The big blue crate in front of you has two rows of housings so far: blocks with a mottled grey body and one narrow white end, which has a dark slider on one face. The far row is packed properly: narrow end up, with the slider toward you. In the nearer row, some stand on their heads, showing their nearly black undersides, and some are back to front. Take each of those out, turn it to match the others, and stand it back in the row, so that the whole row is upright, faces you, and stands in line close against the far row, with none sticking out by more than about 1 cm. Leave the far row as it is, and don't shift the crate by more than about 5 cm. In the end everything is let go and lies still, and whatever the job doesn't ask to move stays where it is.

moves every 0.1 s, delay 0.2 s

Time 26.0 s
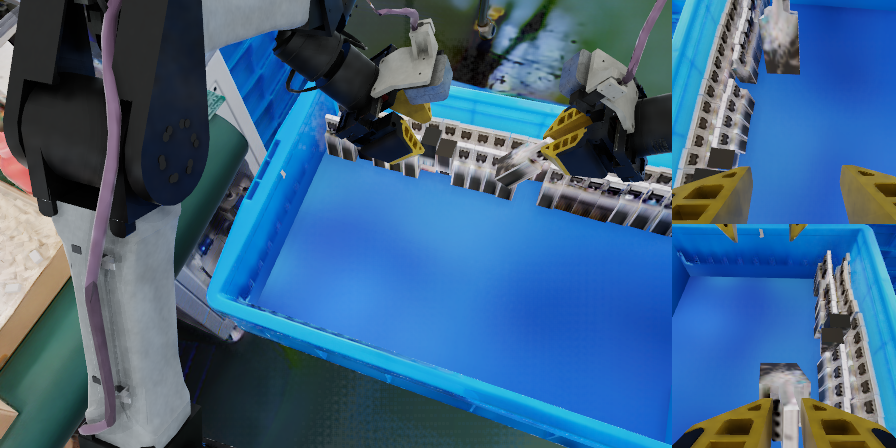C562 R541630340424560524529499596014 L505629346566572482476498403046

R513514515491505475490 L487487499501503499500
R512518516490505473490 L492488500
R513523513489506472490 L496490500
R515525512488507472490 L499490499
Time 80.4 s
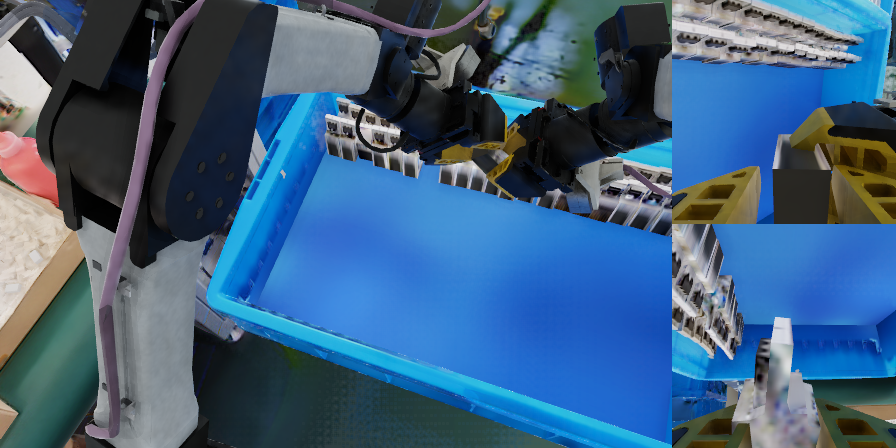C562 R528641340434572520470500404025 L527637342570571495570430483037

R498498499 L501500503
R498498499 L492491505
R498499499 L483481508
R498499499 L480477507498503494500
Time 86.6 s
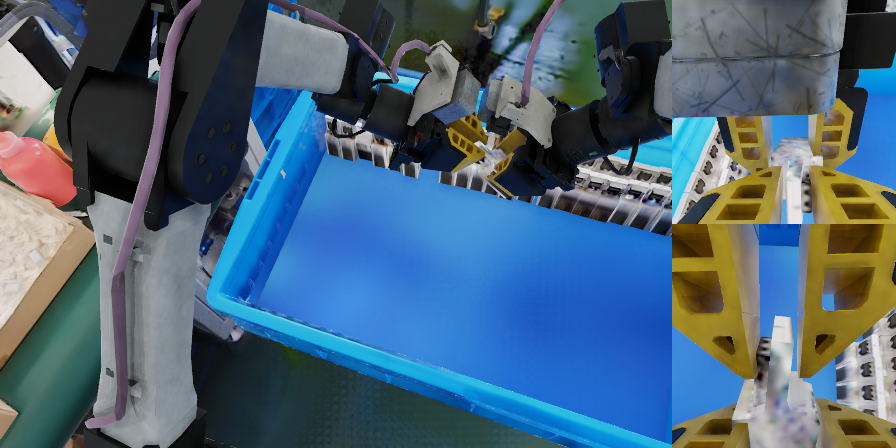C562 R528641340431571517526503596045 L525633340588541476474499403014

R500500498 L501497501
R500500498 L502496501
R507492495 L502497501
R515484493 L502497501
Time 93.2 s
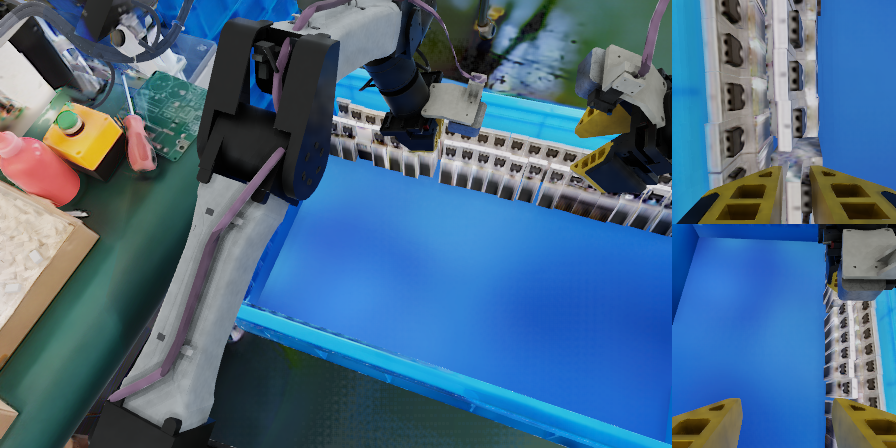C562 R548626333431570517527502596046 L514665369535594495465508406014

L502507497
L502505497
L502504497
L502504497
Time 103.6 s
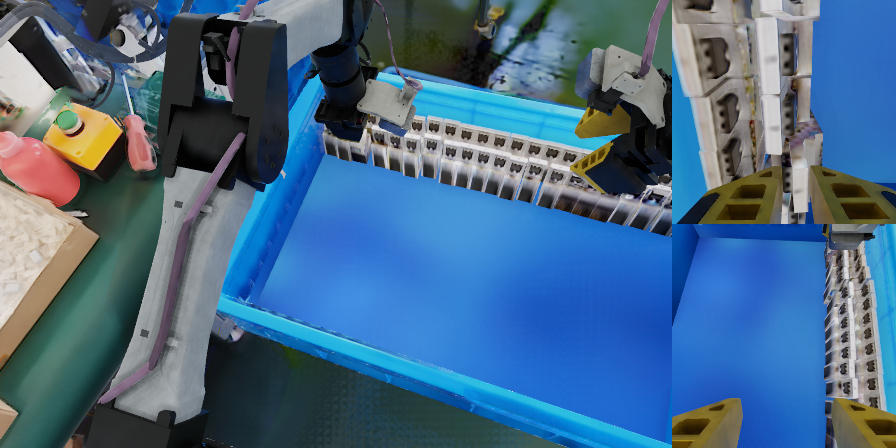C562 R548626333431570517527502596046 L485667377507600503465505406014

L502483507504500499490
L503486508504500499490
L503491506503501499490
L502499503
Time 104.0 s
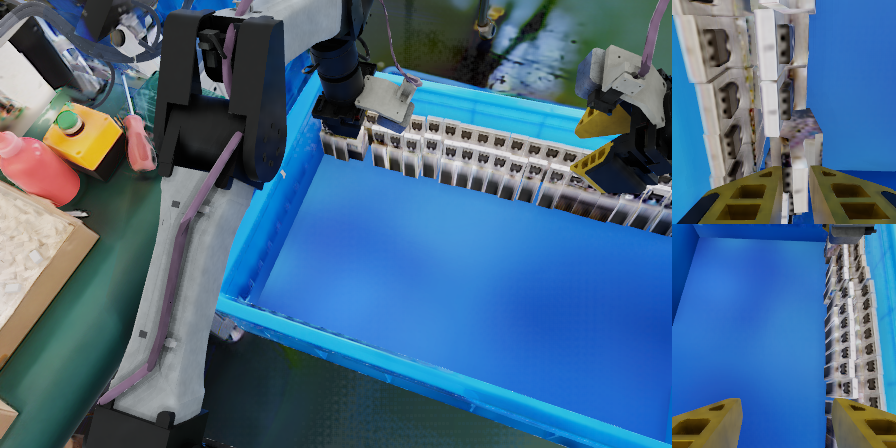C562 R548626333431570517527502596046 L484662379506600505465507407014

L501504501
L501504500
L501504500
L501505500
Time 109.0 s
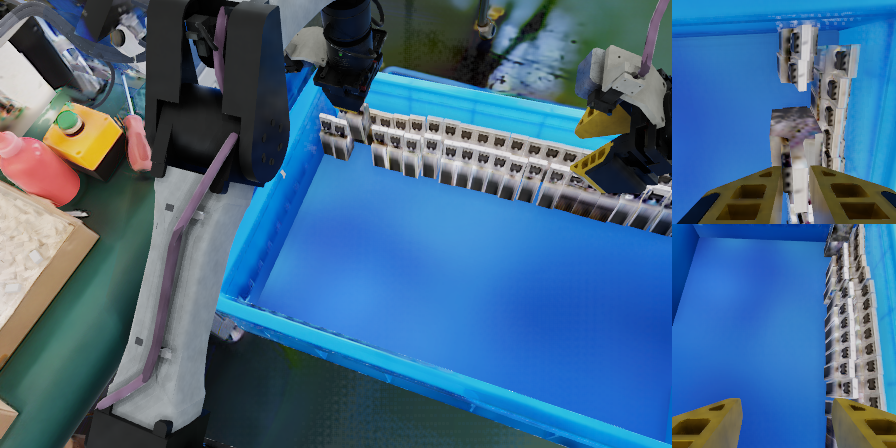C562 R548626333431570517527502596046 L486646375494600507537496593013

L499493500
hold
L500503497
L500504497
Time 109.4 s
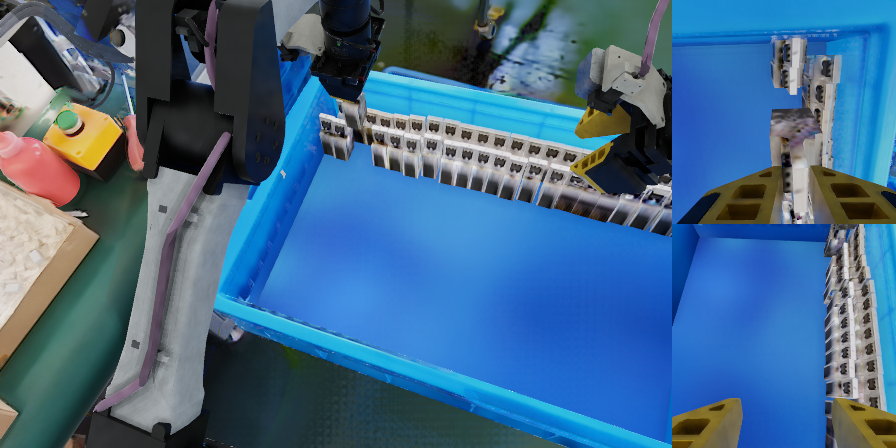C562 R548626333431570517527502596046 L486643376493599510536493593013

L499503498
L500503498
L500503498
L500503498
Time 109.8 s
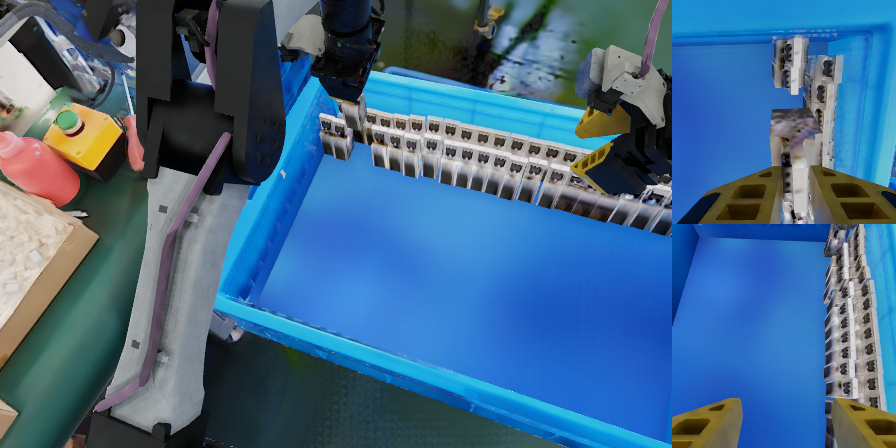C562 R548626333431570517527502596046 L486643375492599509536494593013

L500502499
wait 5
L501503499
L501505498499501499490
L500507498
L501509499
L501512500
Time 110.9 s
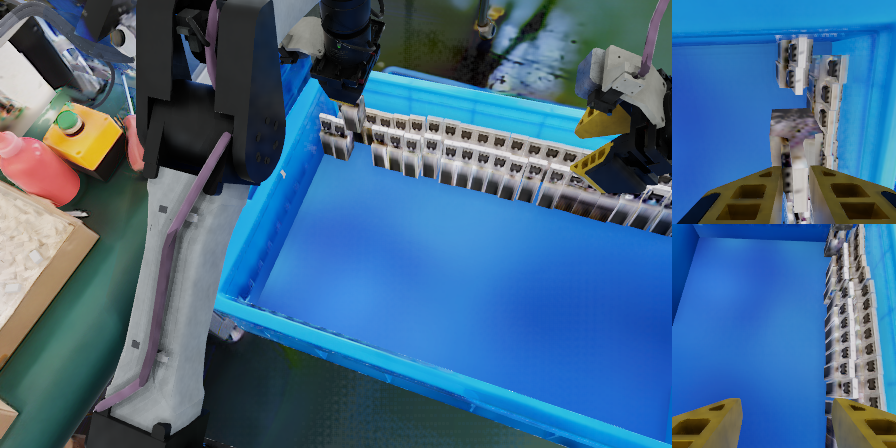C562 R548626333431570517527502596046 L485644375492599508536495593013

L501514501
L501520500
L501524500
L502531501
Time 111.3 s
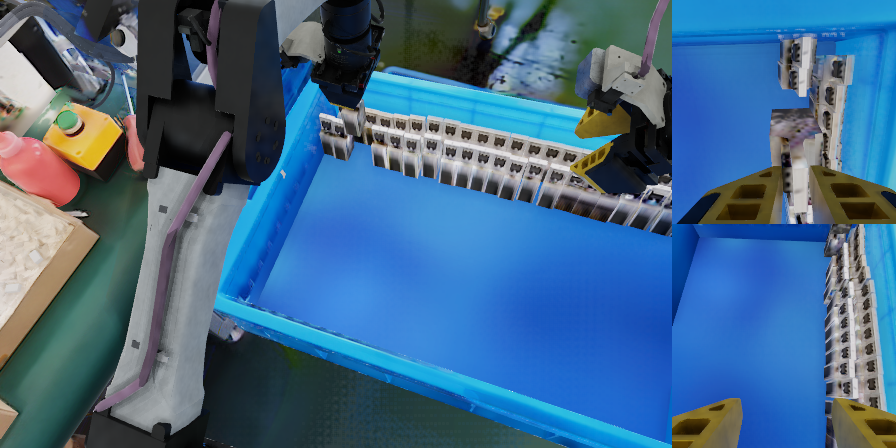C562 R548626333431570517527502596046 L485646374492599508536495593013

L502537501
L502534501
L501537500
L501536500
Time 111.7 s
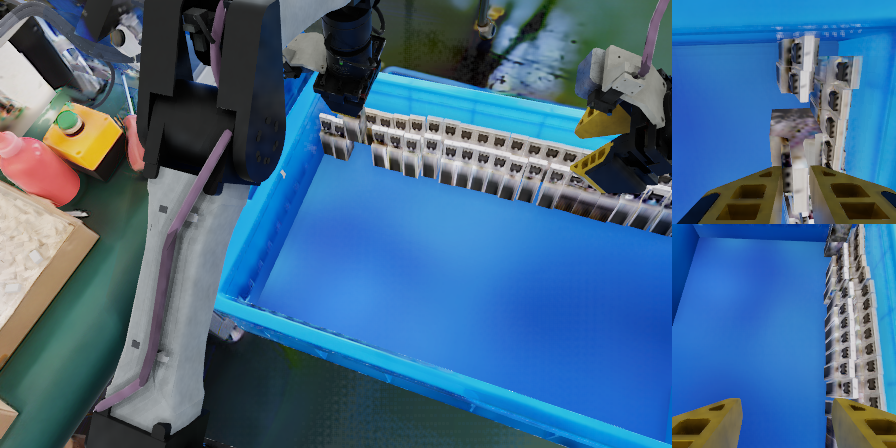C562 R548626333431570517527502596046 L485652375492599509536494593013

L501533499
L501531499
L501529499
L501527499
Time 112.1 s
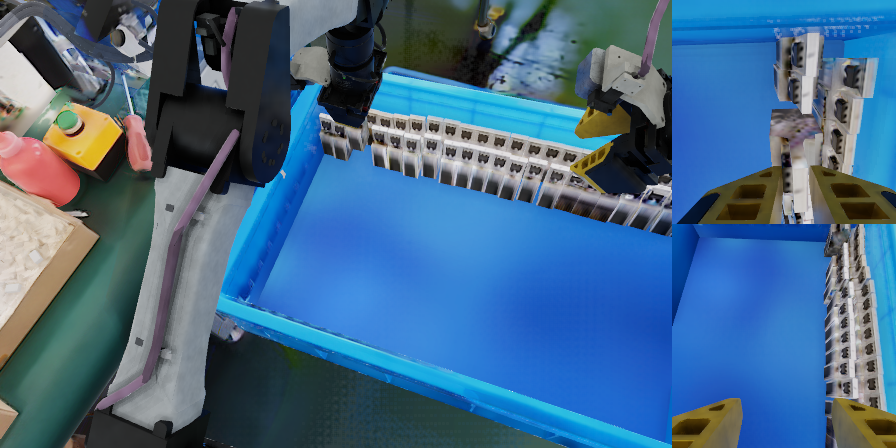C562 R548626333431570517527502596046 L485658375493599510536494593013

L501524499
L501522500500500499490
L501522501
L502523501
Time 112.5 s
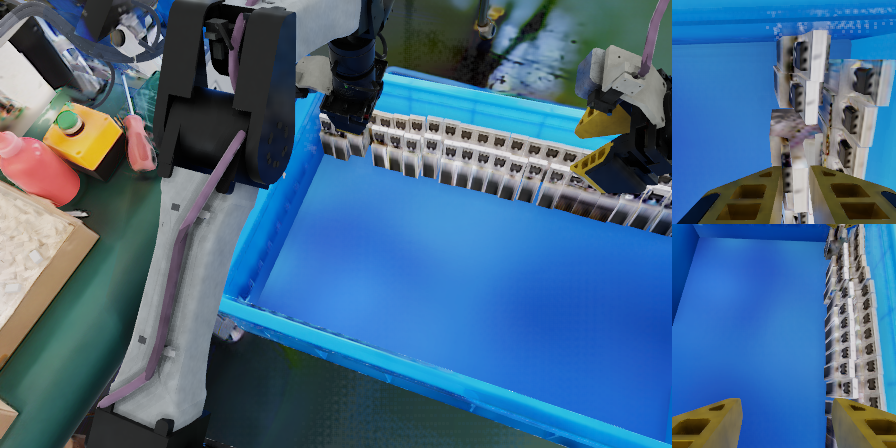C562 R548626333431570517527502596046 L486661375493599509536494593013

L501523499
L500522497
L500518497
L500515498
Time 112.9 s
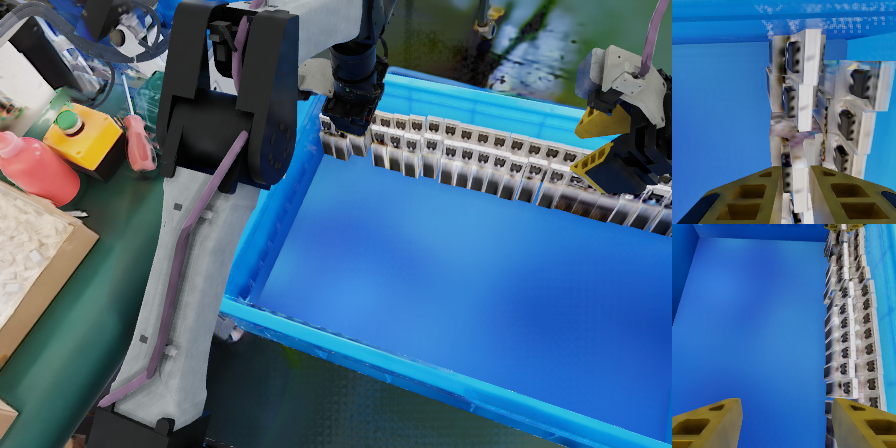C562 R548626333431570517527502596046 L486663376493599510536493593013

L500514498
L500514498
L500513497
L500509498
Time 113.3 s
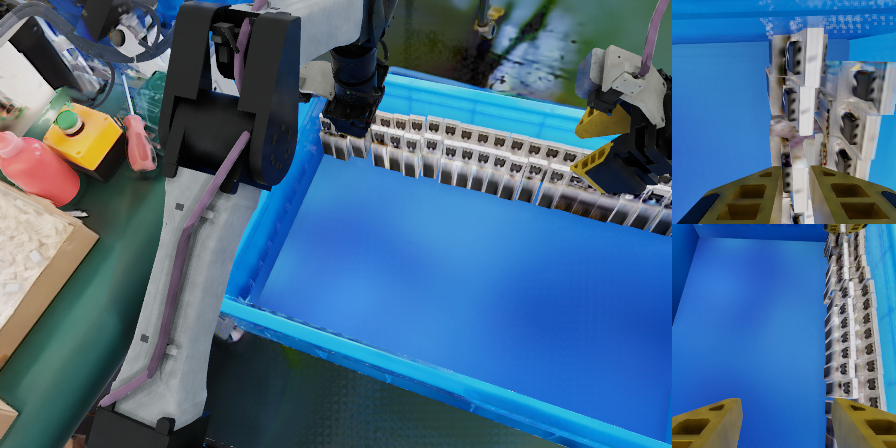C562 R548626333431570517527502596046 L486665376493599510536493593013

L501503499
hold
hold
hold
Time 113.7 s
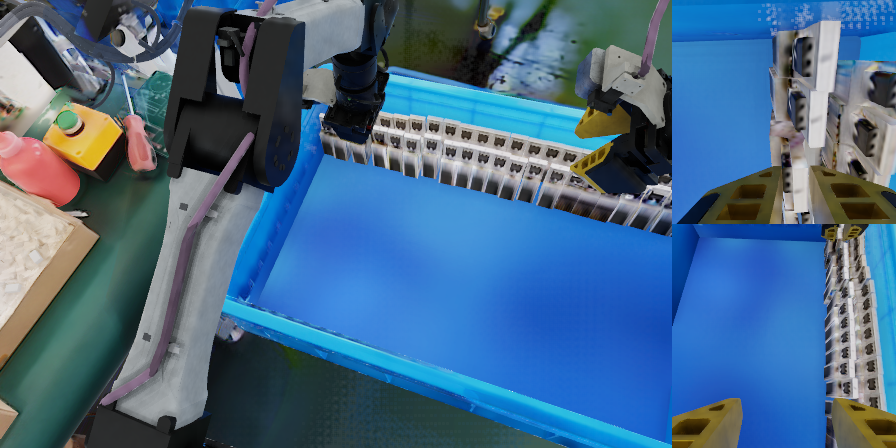C562 R548626333431570517527502596046 L486667376493599510536493593013

hold
L499500499500500500523
L499499500500500500523
L500499500501500500519
L500497501
L500497501
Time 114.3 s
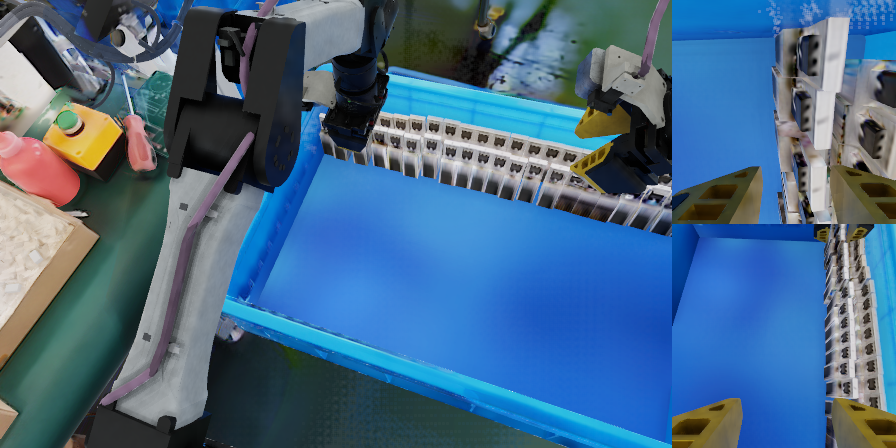C562 R548626333431570517527502596046 L486668375493599509536494593035

L501495503
L501488504
L501482503
L501475503
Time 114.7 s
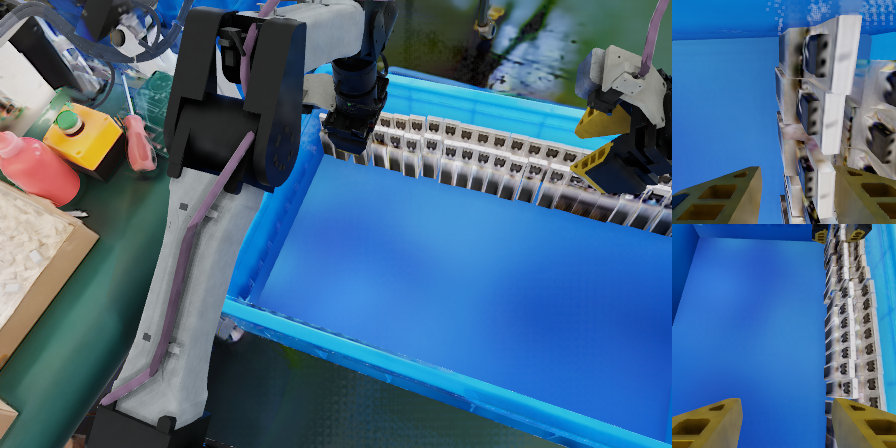C562 R548626333431570517527502596046 L486669375493599509536494593036

L501467503
L501453504
L502441506
L503436507
R508499495 L502435505
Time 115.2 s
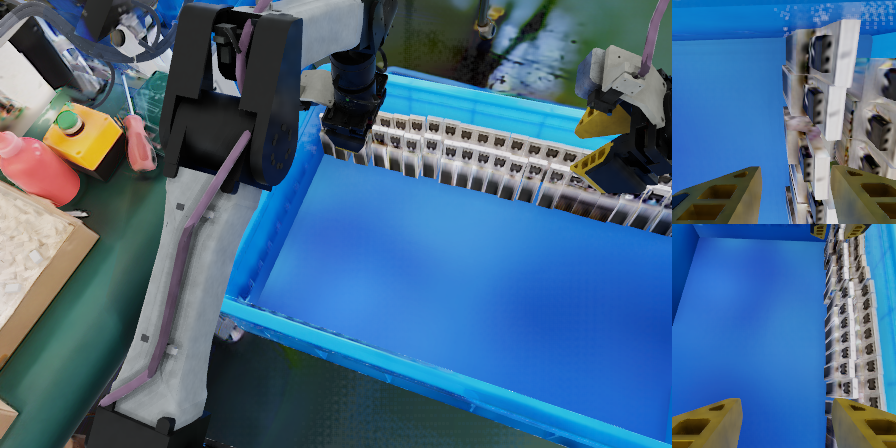C562 R548626333431570517527502596046 L486660375493599508536495593036

R516498490499501500500 L499437500
R521498486 L498442497
R528497479498501500500 L489449487
R531495474499501500500 L481454478
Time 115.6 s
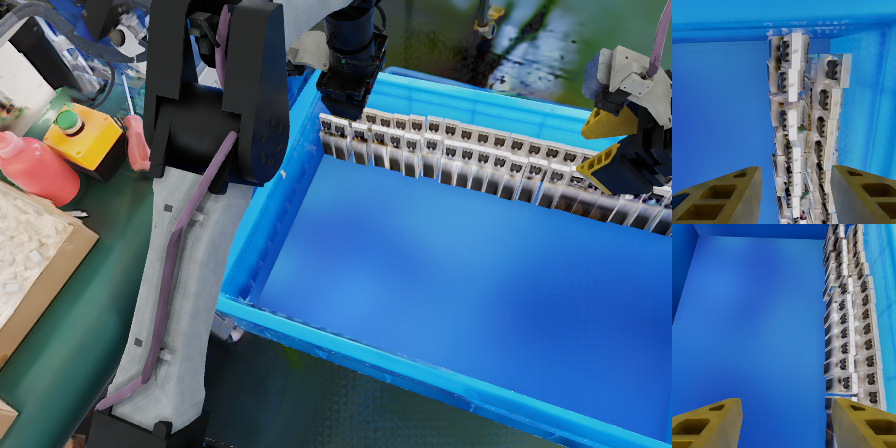C562 R553626331431570518529504596046 L486645376494599510536493593036

R530492474 L477460473
R532489473500500500500 L474465475
R532484473501499499500 L471473477
R531483473501499499500 L470479476
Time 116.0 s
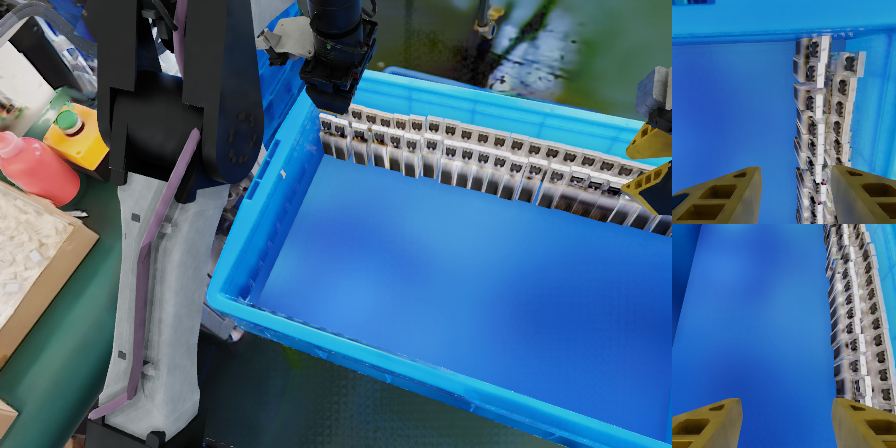C562 R563628325431570518532507594046 L482636367493599508536495593036

R533483472500499499500 L471479477503501499500
R533483471 L472478479504501498500
R533483472500499498500 L473478479504501498500
R531485474 L475480481504501498500
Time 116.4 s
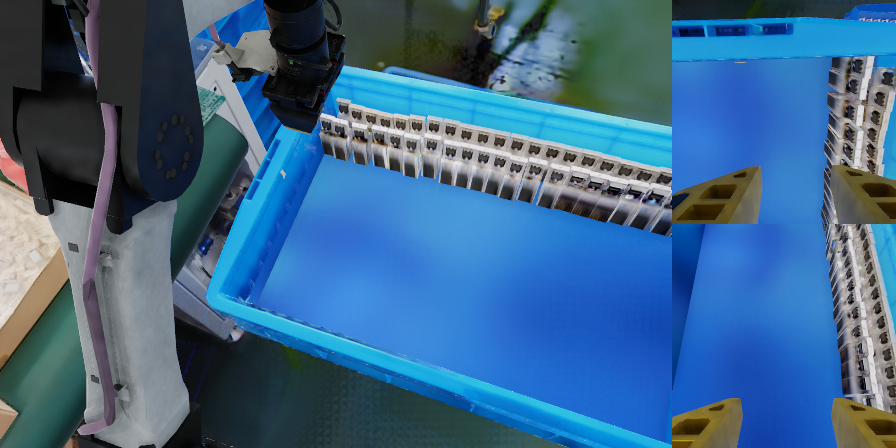C562 R574626318430569520535509593046 L472631357492600506536497593036

R526487477499498498500 L479482484504502498500
R520488480499497498500 L483485487504502499500
R515491483498497498500 L486487489503502499500
R511494485498497499500 L489489493503501499500
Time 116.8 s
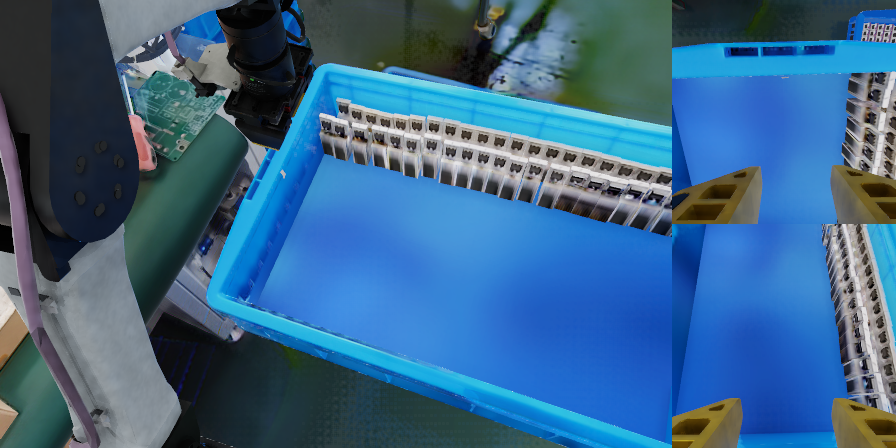C562 R585623312431569522537507593046 L464627349493599508536495593036

R509496486497498499500 L490490494
R508497488497498500500 L491491495
R508498488497498500500 L492491495
R508498489497498500500 L492491496
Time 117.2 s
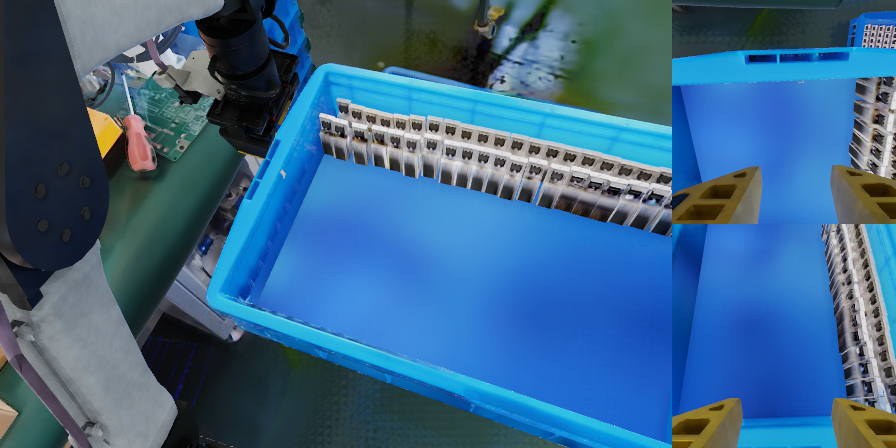C562 R588622309432570522537507593046 L462626346493599508536495593036

R507499489497498500500 L492491496
R507500489496498500500 L492491495
R504500491496498500500 L493492497
R502500492497498500500 L495493499
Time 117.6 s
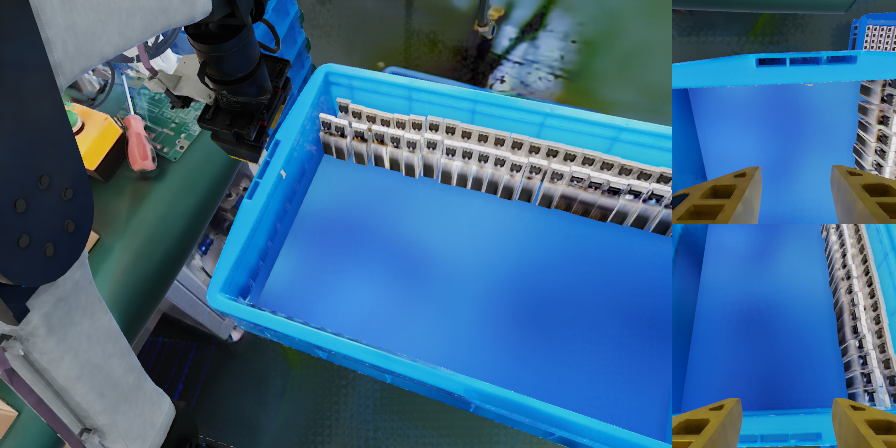C562 R590621308432570522537507593046 L460625344493599508536495593036

R500500493497498500500 L497494501
R500500493497498500500 L498494501
R500500493497498500500 L498494500
R500500493497498500500 L498495500
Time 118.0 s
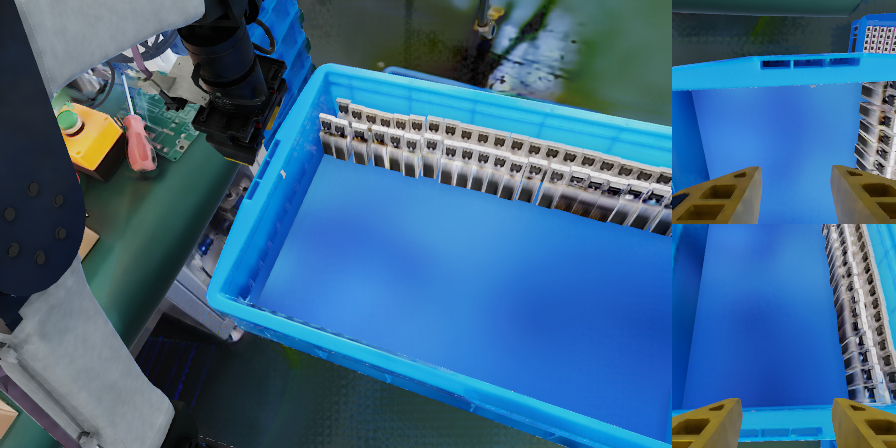C562 R591621308432570522537507593046 L460624344494599509536494593036

R500500495497499500500 L498496500
R500500497
hold
hold
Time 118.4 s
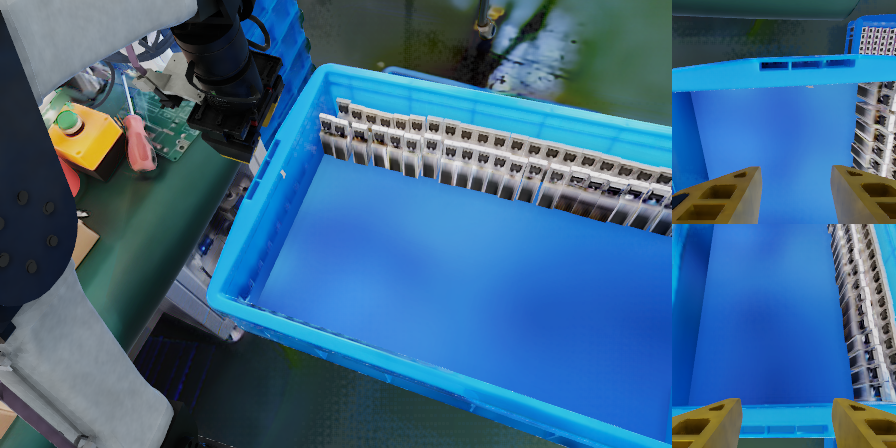C562 R591621306432570520536509593046 L459623344494599510536492593036

hold
hold
hold
hold
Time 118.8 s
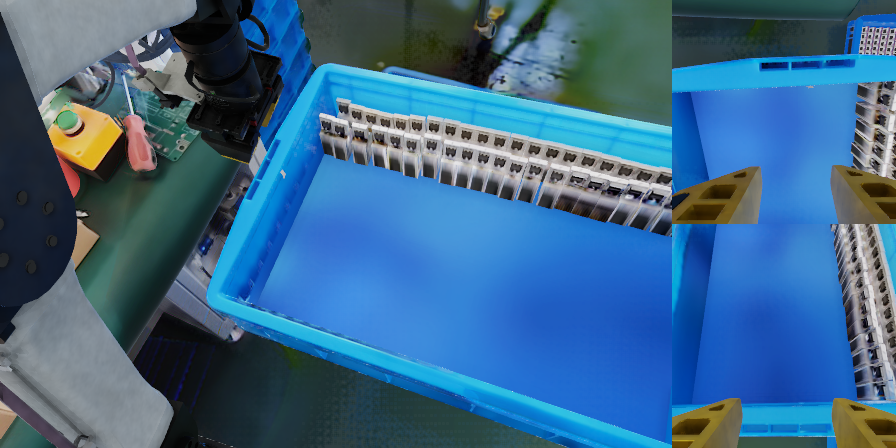C562 R591621306432570519536510593046 L459623344494599510536493593036

hold
hold
hold
hold
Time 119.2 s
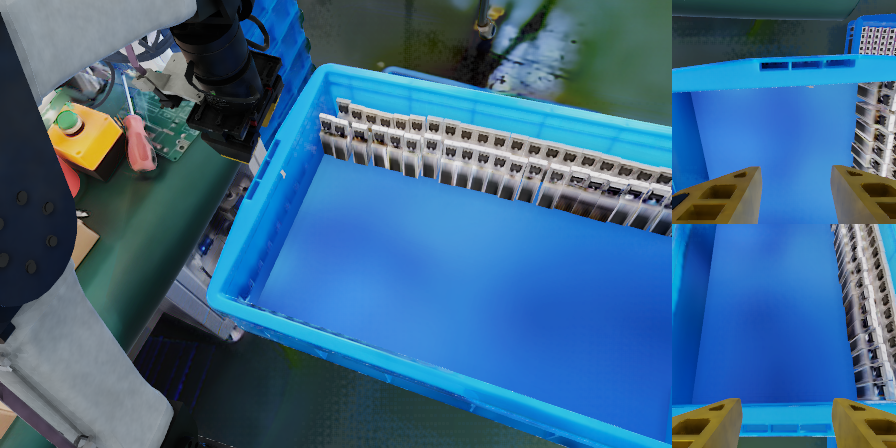C562 R591621306432570519536510593046 L459623344494599510536493593036

hold
hold
hold
hold
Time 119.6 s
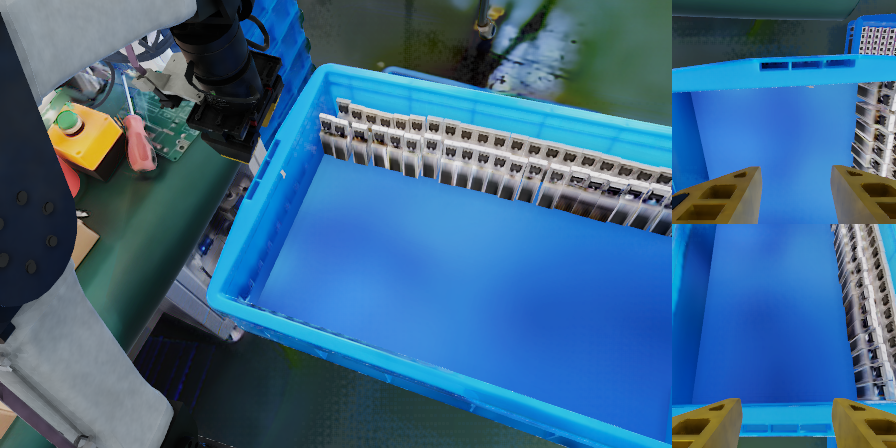C562 R591621306432570519536510593046 L459623344494599510536493593036

hold
hold
hold
hold
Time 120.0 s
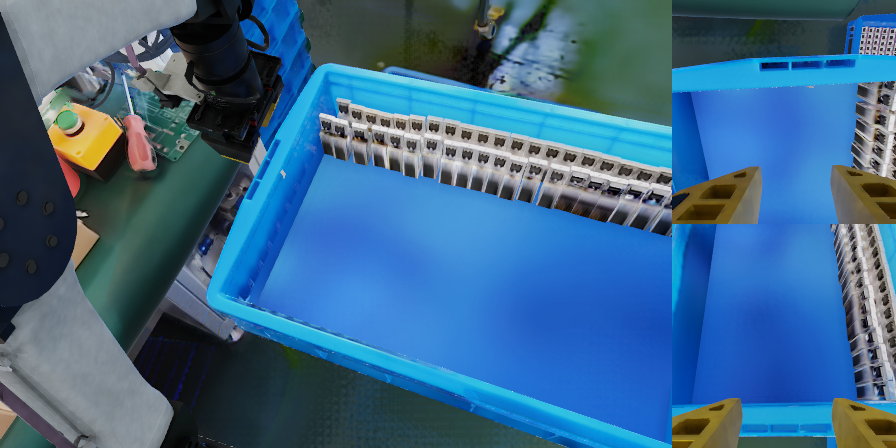C562 R591621306432570519536510593046 L459623344494599510536493593036

done
